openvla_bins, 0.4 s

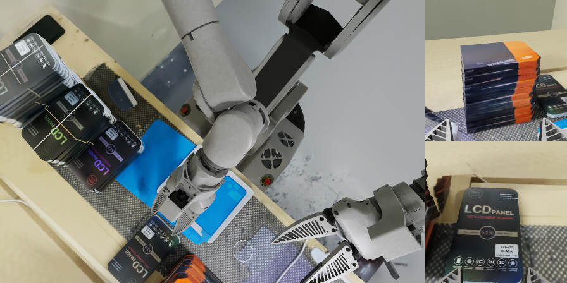R -112 189 613, -47 64 61, -75 -65 10, 58. L 152 228 490, -75 56 33, -55 -82 14, 82. Base. Camera 702, 0 -17 -99

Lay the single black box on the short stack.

130 134 133 129 130 135 126 128 128 128 128 128 128 179 128 128 128
